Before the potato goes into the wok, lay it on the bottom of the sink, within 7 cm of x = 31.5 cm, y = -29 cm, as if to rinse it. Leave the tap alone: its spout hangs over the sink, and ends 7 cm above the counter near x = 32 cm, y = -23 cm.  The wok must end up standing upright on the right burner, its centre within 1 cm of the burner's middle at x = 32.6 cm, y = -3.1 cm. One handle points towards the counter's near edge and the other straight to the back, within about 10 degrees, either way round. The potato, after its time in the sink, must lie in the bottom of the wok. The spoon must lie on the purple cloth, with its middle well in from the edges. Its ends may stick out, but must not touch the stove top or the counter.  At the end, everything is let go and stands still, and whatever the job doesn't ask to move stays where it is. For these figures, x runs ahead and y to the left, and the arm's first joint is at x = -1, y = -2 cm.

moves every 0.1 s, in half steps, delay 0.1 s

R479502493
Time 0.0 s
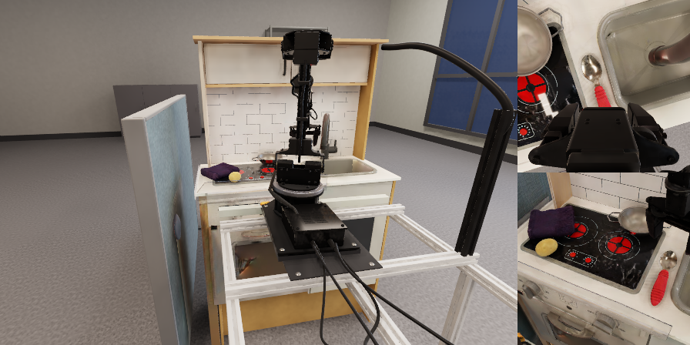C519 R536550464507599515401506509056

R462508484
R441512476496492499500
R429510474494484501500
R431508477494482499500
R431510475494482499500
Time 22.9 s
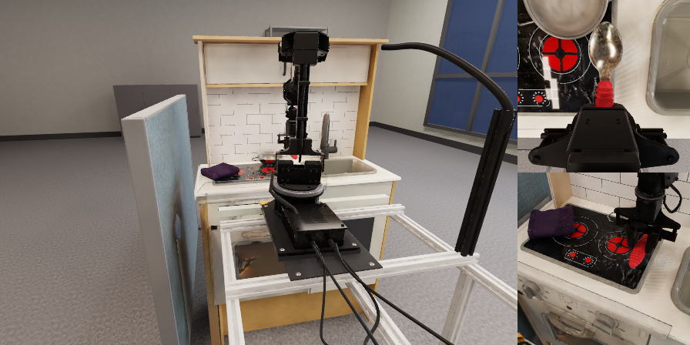C519 R524556458500600502402501481022

R418508491498502502490
R440506492
R440506492498498500490
R429508490498504500490
R416508490500502500490
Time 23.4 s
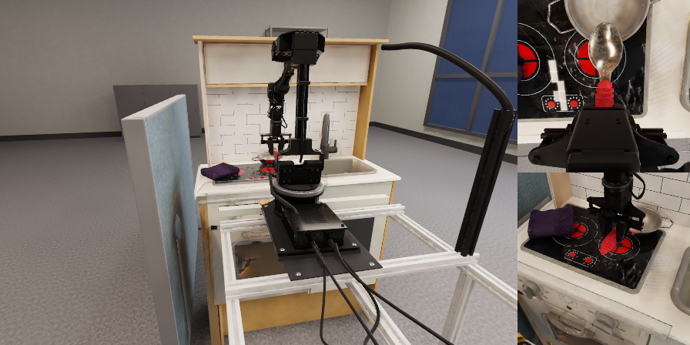C519 R510556457499600502401500486022

R440508492
R440508492498498500490
R430508495
R418510493498500500490
R440508492
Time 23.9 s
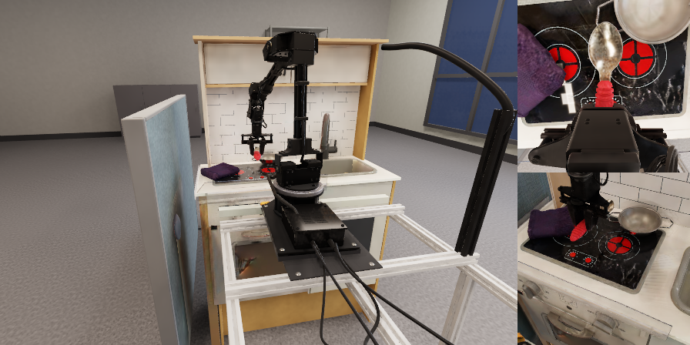C519 R494555456498600503401499490022

R442510493498498500490
R430508493498504500490
R418510491496502497490
R441512490
R447520491498500498490
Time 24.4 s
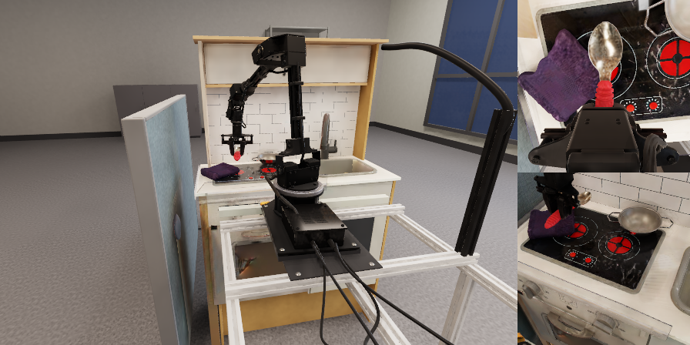C519 R479556455498600502400498493022

R445526491
R445528491498500500490
R453524490
R465520492498502498490
R479524494
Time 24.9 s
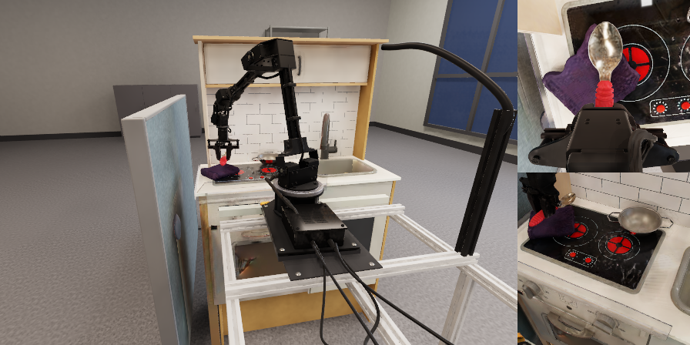C519 R468559454499600501400499496022

R489528494
R492526497
R495526495
R495526495
R495526495
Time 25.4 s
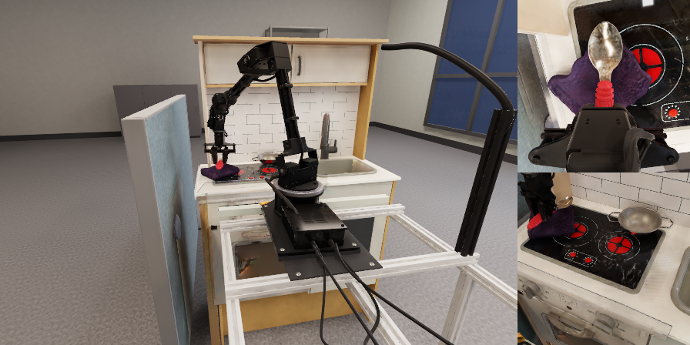C519 R466563454498600501400499496022

R497524495
R497520493
R497514493
R499510496
R499510496
